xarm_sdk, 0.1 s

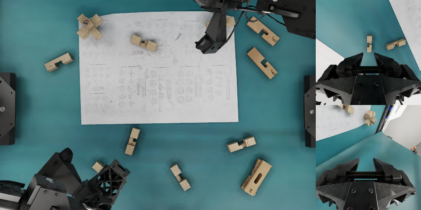R 266 -13 170, 36 80 -47, -22 57 79, 49. L -181 128 65, -1 1 -100, 77 -64 -1, 39. Camera -4 6 698, 2 0 -100, 1 -100 0
right.set_servo_cartesian([266.4, -12.9, 170.2, 120.6, 22.7, 168.6])
right.set_gripper_position(647)
left.set_servo_cartesian([-181.3, 128.2, 64.6, -179.2, -0.2, 50.1])
left.set_gripper_position(521)

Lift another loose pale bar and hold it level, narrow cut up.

right.set_servo_cartesian([200.8, 42.9, 205.5, 104.2, 14.2, 181.4])
right.set_gripper_position(650)
left.set_gripper_position(530)
